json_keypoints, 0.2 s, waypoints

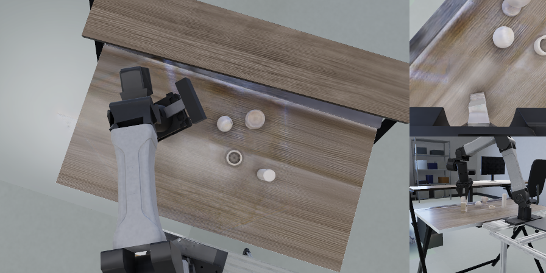R 338 147 86, 23 -26 -94, -76 -65 -1, 26. Camera 276 18 848, 9 3 -100, 29 -96 0
{"arm": {"points": [310.8, 177.6, 198.9, 355.5, 161.6, 86.3, 320.1, 131.6, 86.0]}}

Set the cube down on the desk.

{"arm": {"points": [307.7, 175.9, 208.7, 345.7, 154.5, 96.5, 330.6, 141.5, 95.6]}}
